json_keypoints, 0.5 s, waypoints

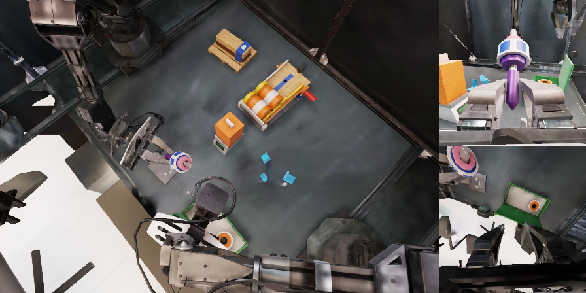R -244 -153 192, 8 16 -98, 32 -94 -13, 45. L -169 31 116, 33 -94 10, -94 -33 0, 14. Camera -187 -190 793, 19 22 -96, 74 -67 -1
{"right": {"points": [-253.4, -172.5, 309.8, -254.7, -122.1, 196.1, -233.8, -183.6, 187.5]}, "left": {"points": [-208.4, 144.2, 104.0, -185.5, 25.8, 115.8, -153.1, 37.1, 116.0]}}

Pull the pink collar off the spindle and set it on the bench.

{"right": {"points": [-177.7, -176.8, 320.4, -207.8, -101.4, 226.1, -146.1, -121.1, 213.7]}, "left": {"points": [-208.5, 144.2, 103.6, -178.7, 28.2, 115.6, -159.8, 34.7, 115.7]}}
